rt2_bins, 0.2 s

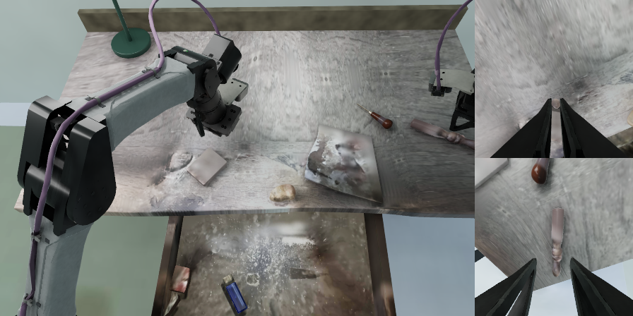R 473 -398 83, 3 8 -100, 90 -44 0, 47. L 453 116 58, 22 -11 -97, -46 -89 0, 11. Camera 19 29 672, 50 7 -86, 5 -100 -5

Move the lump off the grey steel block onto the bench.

0 128 128 128 128 128 128 119 132 126 118 128 128 128 234
